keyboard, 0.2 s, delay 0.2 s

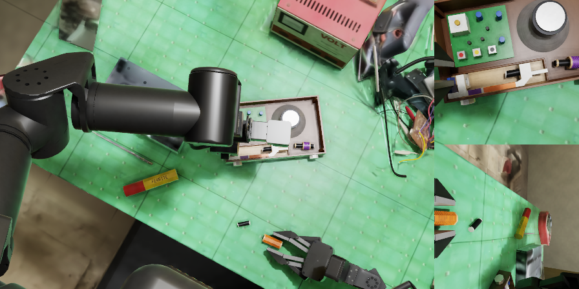R 133 1038 -54, -87 34 36, 39 0 92, 30. L 29 999 167, 11 99 -1, -9 0 -100, 16. Camera 1059, 0 99 16, 100 0 0

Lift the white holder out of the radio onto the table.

R> x1 L> d51 f3 s4 k1 q5 j1
